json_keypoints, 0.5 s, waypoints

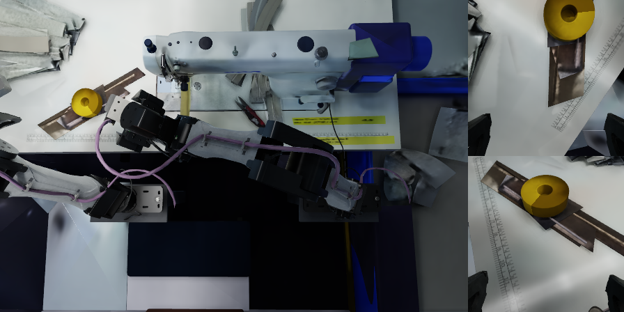R 207 262 92, 35 73 -59, 92 -40 4, 89. L 226 530 155, 21 -31 -93, -85 -53 -2, 85. Camera 23 -21 853, 11 2 -99, 0 -100 -2
{"right": {"points": [165.9, 174.6, 162.6, 157.6, 283.7, 89.2, 257.2, 240.2, 93.9]}, "left": {"points": [200.2, 567.1, 266.6, 181.1, 502.3, 154.3, 270.0, 558.2, 156.1]}}

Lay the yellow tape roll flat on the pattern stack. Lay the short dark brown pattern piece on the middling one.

{"right": {"points": [149.2, 121.5, 195.2, 143.4, 236.0, 130.0, 243.3, 191.0, 134.2]}, "left": {"points": [200.3, 567.2, 266.5, 180.9, 502.0, 154.5, 270.3, 558.2, 156.1]}}
